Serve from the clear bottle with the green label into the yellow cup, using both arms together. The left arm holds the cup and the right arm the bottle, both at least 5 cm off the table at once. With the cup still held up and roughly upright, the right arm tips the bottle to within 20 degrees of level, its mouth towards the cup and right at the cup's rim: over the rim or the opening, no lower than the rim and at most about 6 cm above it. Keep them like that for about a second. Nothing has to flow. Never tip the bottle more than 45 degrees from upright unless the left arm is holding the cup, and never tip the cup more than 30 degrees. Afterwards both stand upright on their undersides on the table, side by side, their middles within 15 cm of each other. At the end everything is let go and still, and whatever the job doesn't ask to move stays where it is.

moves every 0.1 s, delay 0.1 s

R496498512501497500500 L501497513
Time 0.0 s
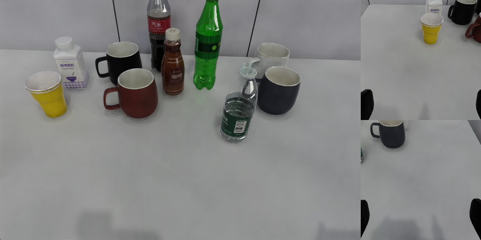C544 R576557273509547588600493493100 L418556279505551586600497496100

R491496524501494500500 L502494526502501500500
R486495536502491500500 L502493539503501501500
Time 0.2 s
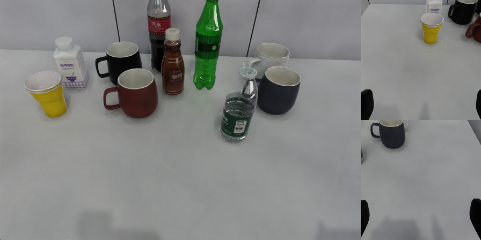C544 R576556275509547588600493494100 L418556281505551586600497496100

R482495542503490501500 L503493545504501500500
R481496542503490501500 L504494546504502500500
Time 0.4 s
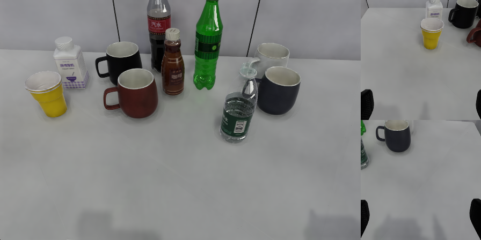C544 R574556280504547588600493499100 L419555287505551586600498496100

R478499541503490501500 L505497547504502500500
R477502540504489501500 L505500547505502500500
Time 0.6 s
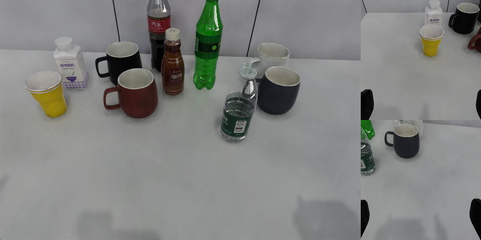C544 R571556287499546589600494505100 L419555294505550587600499495100

R476503539504489501500 L506502546505502500500
R475505537504490502500 L506506545505502499500
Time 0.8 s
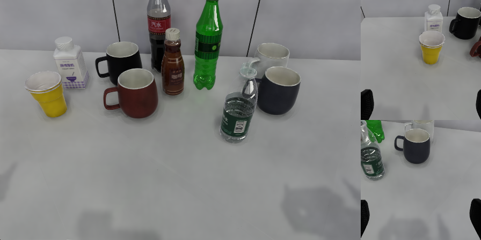C544 R567557293493545589599494511100 L420555301506548587600499494100

R473508536504490502500 L506509545505501499500
R472509534504491502500 L506510544505501500500
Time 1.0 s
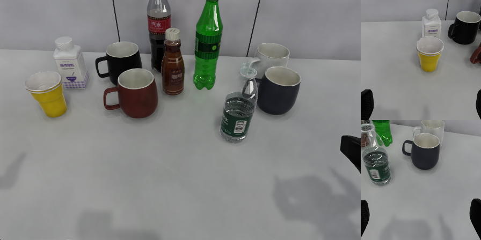C544 R563558299486544589598495518100 L421557308507547588600499493100

R471512531504492503500 L507514542505501500500
R470515528504492503500 L507517541505502500500
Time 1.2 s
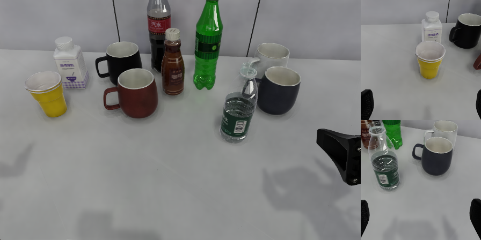C544 R558560304480543588597496523100 L421559315507546589600500493100

R470516525504492503500 L507518538505501499500
R479510518503495502500 L506511526505501499500
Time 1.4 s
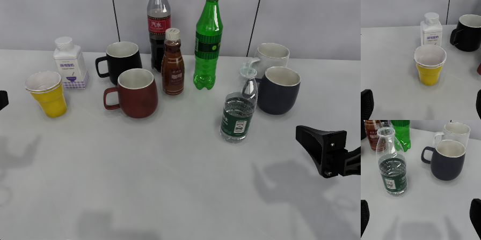C544 R554563309475542588596498528100 L422563322508544589600500491100

R482508513503496502500 L504511521505500499500
R483510510503496501500 L504513518504500500500
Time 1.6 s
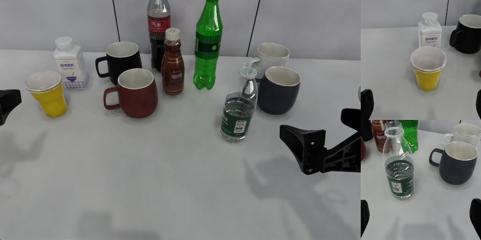C544 R550565312472540587595499531100 L423565326509543590600500491100

R483512509502496501500 L504513517504500500500
R486510508502497501500 L503512515
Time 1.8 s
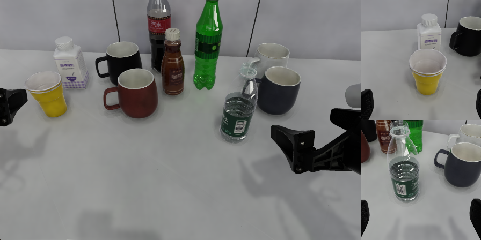C544 R548567313469539587594499534100 L424568329509541591600500490100

R489507507502498501500 L503509512
R493504505 L502505508
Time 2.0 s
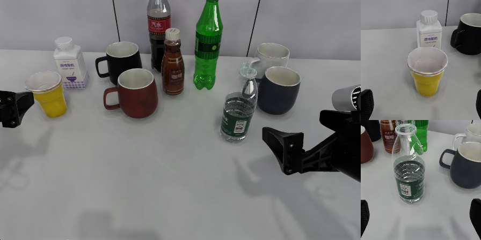C544 R545569314467539586593500535100 L424570331509541591600501490100

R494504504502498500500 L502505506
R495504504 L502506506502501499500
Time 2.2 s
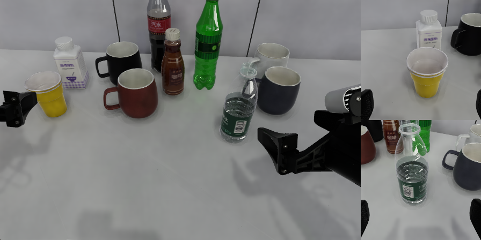C544 R544570315467538586593500536100 L425571332509541591600501490100

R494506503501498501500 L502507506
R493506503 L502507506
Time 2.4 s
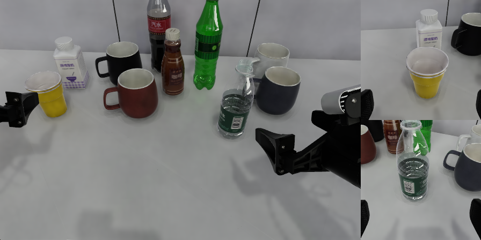C544 R543571315466538586593500537100 L425572333510540591599501489100

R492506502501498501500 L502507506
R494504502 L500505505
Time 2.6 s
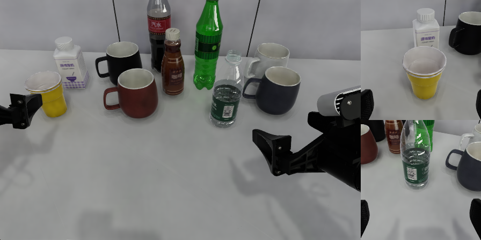C544 R542572316465537586593501538100 L426573334510540591599501488100

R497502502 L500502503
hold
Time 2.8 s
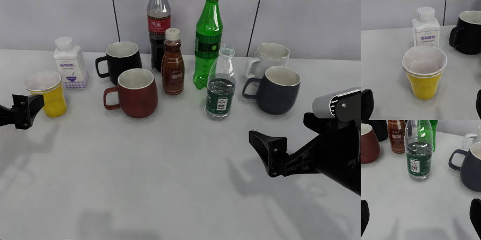C544 R541572316464537586592501539100 L426574334510540591599501488100

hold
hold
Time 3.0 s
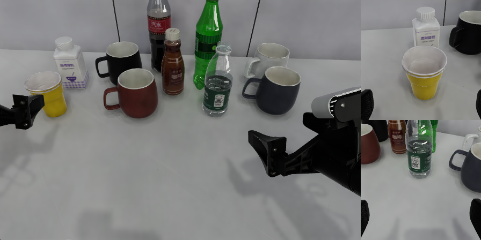C544 R541572316464537586592501539100 L426574334510540591599501488100

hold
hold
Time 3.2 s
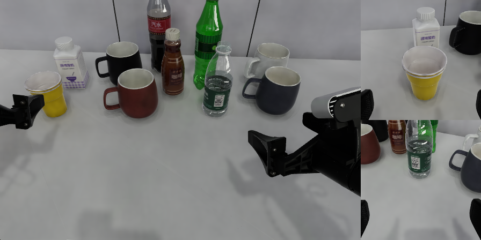C544 R541572316464537586592500539100 L426574334510540591599501488100

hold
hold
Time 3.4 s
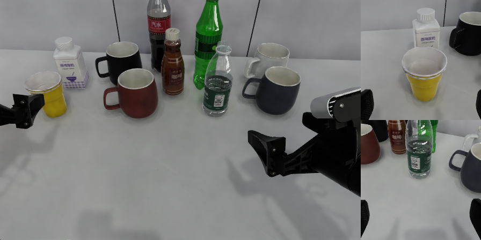C544 R541572316464537586592500539100 L426574335510539591599501489100

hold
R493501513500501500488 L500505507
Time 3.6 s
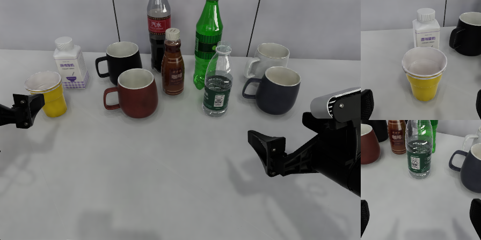C544 R541572316464536586592500539100 L426574335510539591599501489100

R486502526500502500488 L501508515
R488498524501502500493 L501506513
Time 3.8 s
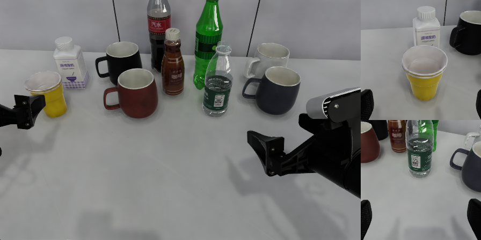C544 R539574319465539585592500538089 L426577336510541591599500489100

R487496529502503501500 L502502517
R485498533502503501500 L502502521503500500500
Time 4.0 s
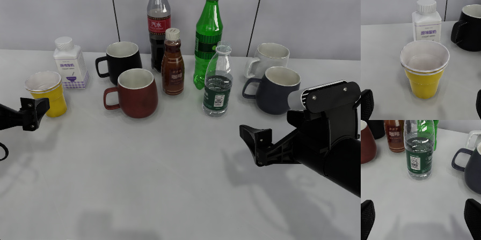C544 R538575322466539585593500537088 L426578337510541591599500489100

R484499533502502501500 L502502522503500500500
R484500535502502501500 L502502523503500500500
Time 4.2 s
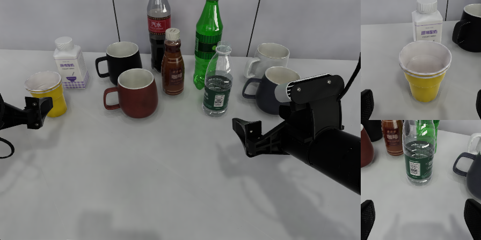C544 R535576329468539586594500535088 L426580340510541591599500489100

R483502537502502501500 L502503524
R485502535 L502503522
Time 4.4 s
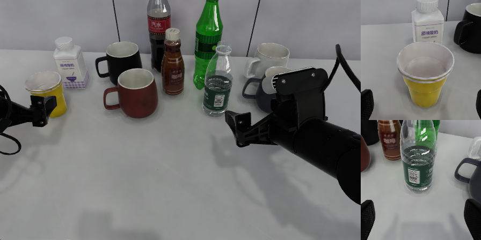C544 R533578334468539586594500535088 L426582344510541591599500489100

R485503536502502501500 L502503522
R485505538501503501500 L502504523
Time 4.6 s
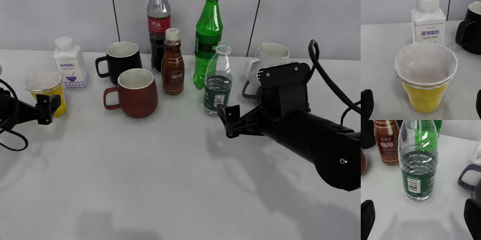C544 R530579340469539587594499534088 L427584346510541591599500489100

R486505534 L502503522
R488505532 L502503521
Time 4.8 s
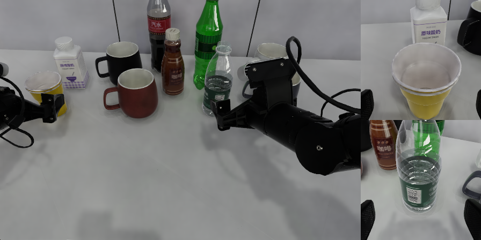C544 R529581344470539587594500533088 L427585349510541591599500489100

R490504528 L502502519
R490503526 L502501517
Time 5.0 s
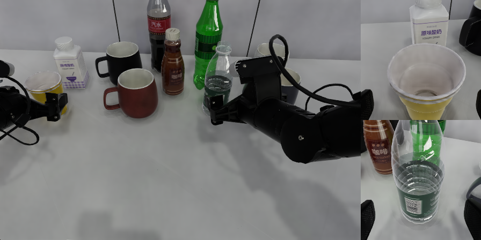C544 R526583350471540587595500532088 L427587352510541591599500489100

R492502523502501501500 L502500515
R495501519 L502498513
